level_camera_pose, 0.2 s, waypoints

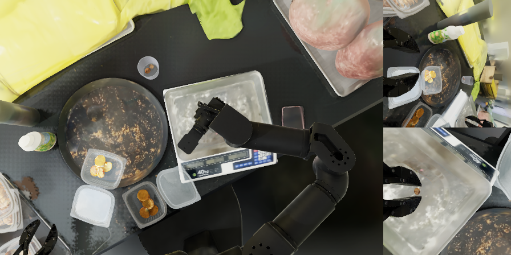R 51 1280 84, 1 100 -2, -79 2 61, 22. L -457 1180 -248, 22 58 79, 96 0 -27, 43. Camera 1396, 0 100 5, 100 0 0
R513820271501600498421502561022 L386795188522558579596500473043

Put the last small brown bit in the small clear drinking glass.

R512821271501600498421502561016 L386795188522557579596500473044
